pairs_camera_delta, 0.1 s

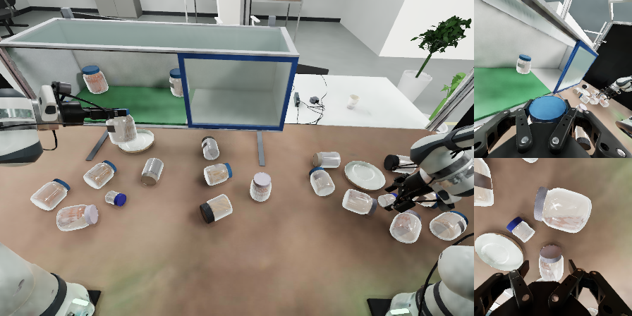R 581 163 870, -32 54 78, -42 65 -63, 88. L -400 -158 771, 74 -17 65, 67 23 -71, 73. Camera 822, 3 -71 -71

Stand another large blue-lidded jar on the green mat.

L: position x=+3 y=-62 z=+17 rotation rx=+7.2 ry=-2.7 rz=-2.7 grip=-11
